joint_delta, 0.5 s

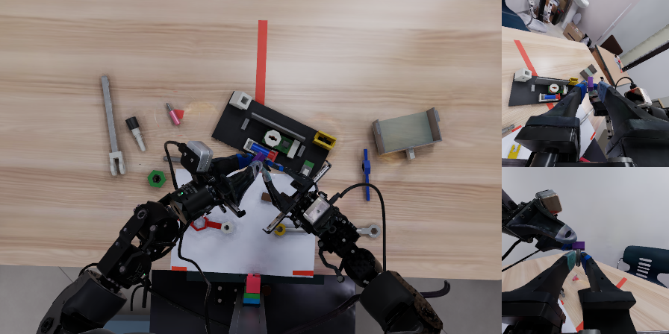R joints 12 27 -53 64 21 10 59, 294 -4 214, 61 72 35, 76 -65 0, 7. L joints -5 -40 31 107 -74 -6 22, 299 18 233, 57 -78 -27, -51 -59 62, 18. Camera 222 20 1209, 7 0 -100, 4 -100 0

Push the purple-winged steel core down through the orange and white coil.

R500500500500500500501513 L503524483492513501517482
